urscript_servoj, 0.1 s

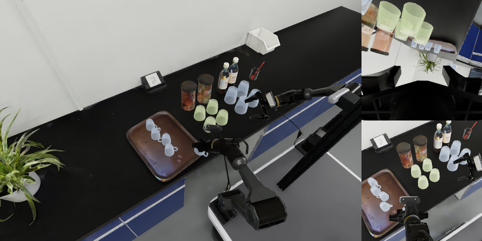R joints 6 89 -35 -79 -55 27, 307 -93 170, 43 84 -33, -89 34 -29, 84. L joints -18 58 -36 17 40 1, 249 259 173, 59 0 -81, 39 87 29, 42. Camera -121 618 1002, 53 -33 -78, -53 -85 0
servoj([0.0985, 1.5498, -0.6171, -1.3841, -0.9567, 0.4695]) # right
rq_move(3) # right
servoj([-0.3080, 1.0128, -0.6252, 0.2916, 0.6972, 0.0220]) # left
rq_move(129) # left

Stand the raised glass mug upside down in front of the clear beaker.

servoj([0.2247, 1.6446, -0.7522, -1.3425, -0.9227, 0.4591]) # right
rq_move(0) # right
servoj([-0.3736, 1.1063, -0.7985, 0.0748, 0.7188, 0.5027]) # left
rq_move(255) # left
